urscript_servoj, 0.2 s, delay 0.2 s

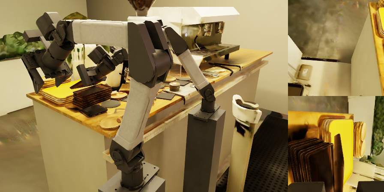R joints 41 124 101 -16 36 -60, 497 -39 148, 85 -2 -52, 52 -9 85, 9. L joints 1 72 72 -40 1 1, 341 311 233, 77 0 -64, 0 -100 0, 74. Camera -338 736 481, 53 -77 -36, -82 -57 0
servoj([0.7215, 2.1654, 1.7568, -0.2851, 0.6200, -1.0432]) # right
rq_move(223) # right
servoj([0.0198, 1.2521, 1.2580, -0.6985, 0.0157, 0.0118]) # left
rq_move(0) # left

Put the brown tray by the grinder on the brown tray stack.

servoj([0.6949, 2.2436, 1.8505, -0.3330, 0.6361, -1.0768]) # right
rq_move(255) # right
